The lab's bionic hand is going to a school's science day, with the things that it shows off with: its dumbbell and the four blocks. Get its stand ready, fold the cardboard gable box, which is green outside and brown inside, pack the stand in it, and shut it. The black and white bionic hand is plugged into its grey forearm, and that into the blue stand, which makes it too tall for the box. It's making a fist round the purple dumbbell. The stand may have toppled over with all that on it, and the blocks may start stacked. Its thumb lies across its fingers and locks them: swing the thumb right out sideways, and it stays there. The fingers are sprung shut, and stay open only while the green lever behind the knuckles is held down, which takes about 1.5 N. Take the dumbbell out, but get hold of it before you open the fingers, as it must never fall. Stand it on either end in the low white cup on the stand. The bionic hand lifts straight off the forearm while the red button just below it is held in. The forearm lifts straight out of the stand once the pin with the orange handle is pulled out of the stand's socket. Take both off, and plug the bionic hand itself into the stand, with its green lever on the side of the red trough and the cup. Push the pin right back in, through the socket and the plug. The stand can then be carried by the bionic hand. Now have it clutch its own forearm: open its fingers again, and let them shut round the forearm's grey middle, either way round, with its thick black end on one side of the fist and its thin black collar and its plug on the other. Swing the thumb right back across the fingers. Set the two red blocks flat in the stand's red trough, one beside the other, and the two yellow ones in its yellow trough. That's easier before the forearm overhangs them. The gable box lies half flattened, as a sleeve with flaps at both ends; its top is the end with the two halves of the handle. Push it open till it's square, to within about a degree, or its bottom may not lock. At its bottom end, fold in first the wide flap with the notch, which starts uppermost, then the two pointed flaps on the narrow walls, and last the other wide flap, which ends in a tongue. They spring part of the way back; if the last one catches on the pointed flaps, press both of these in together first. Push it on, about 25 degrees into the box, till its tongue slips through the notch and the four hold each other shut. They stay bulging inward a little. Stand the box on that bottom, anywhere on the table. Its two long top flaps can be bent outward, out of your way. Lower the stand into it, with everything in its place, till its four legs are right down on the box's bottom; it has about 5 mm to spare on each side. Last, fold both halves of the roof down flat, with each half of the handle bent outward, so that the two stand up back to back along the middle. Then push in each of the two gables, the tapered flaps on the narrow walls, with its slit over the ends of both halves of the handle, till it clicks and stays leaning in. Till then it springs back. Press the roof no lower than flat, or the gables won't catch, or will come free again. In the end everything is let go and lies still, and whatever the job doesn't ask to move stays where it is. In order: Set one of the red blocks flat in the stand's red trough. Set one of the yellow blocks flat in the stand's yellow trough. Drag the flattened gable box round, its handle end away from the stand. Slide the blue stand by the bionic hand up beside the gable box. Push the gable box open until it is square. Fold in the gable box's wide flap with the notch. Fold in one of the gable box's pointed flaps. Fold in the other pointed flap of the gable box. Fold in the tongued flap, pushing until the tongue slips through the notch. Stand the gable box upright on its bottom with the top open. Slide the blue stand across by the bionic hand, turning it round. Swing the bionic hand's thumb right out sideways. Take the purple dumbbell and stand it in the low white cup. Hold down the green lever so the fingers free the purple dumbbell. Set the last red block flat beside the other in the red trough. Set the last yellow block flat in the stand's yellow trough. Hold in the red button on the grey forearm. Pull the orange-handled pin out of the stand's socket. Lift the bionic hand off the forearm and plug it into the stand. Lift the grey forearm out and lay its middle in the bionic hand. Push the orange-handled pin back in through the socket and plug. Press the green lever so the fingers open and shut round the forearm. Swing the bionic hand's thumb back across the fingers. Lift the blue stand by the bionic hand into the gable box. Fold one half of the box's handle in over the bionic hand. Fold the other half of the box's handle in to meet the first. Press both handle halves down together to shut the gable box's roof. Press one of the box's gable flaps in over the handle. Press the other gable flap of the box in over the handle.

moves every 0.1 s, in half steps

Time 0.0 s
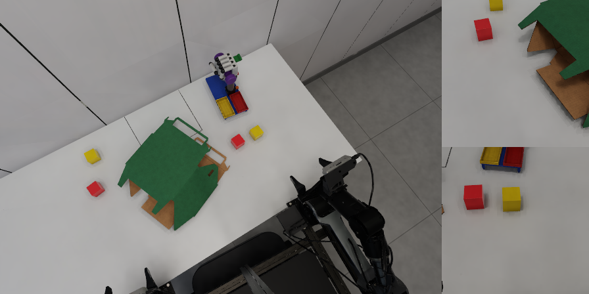C572 R566703300460557572586496551100 L439698222464554576591502542100

R477496519498496503500
R454492538499490506500
R442490551498488508500
R431492557498488511493
R429496558498488511493
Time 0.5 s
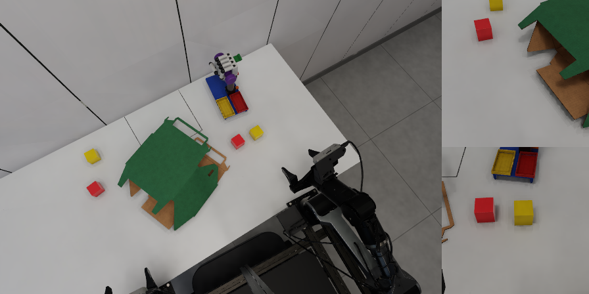C572 R557702308454557568583500556095 L439698222464554576591502542100

R431498554498488511500
R431506554498490511495
R429512553497492510500
R431514550497494510500
R431520550498496511500
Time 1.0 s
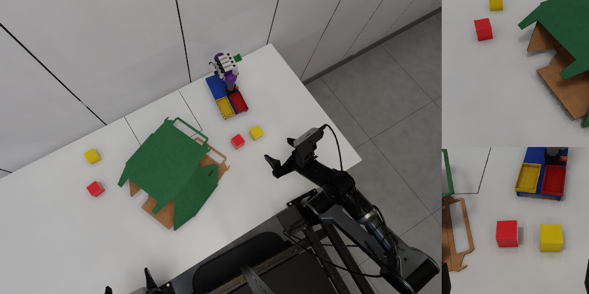C572 R543704318446556563579509560089 L439698222464554576591502542100

R433526551501498510500
R440528546502498508500
R442536543500498507492
R442544543501500505492
R445548537
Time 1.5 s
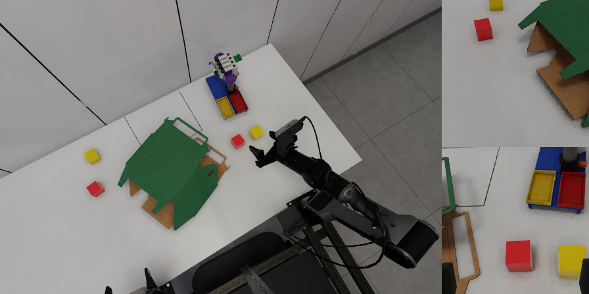C572 R533711327444555561578512561082 L439698222464554576591502542100

R450554533502502504495
R454562531503504502495
R459562529504504500500
R469568526506504497494
R473568521509504496495
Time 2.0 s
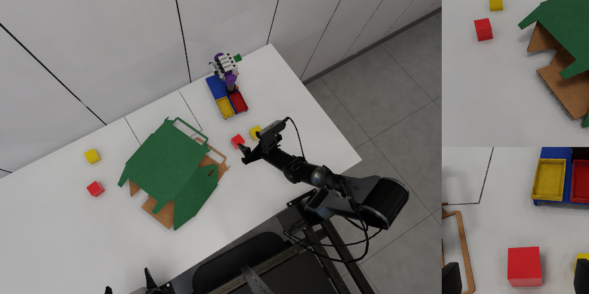C572 R523727333445556562579512560073 L439698222464554576591502542100

R478566517509504496500
R486544512507504500500
R493536508508502498494
R498536503508502498494
R502538501508502495500
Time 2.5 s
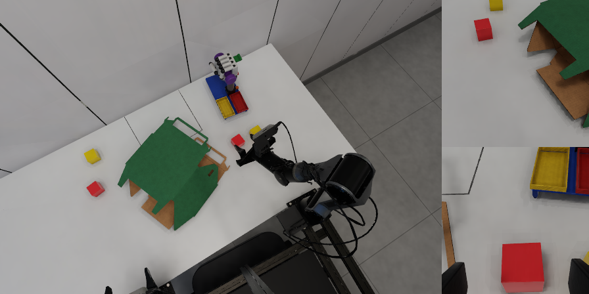C572 R521737335448554565580506559066 L439698222464554576591502542100

R502532501508502495500
R502524501506500497500
R502520501506500497500
R502520501506500497500
R500520500
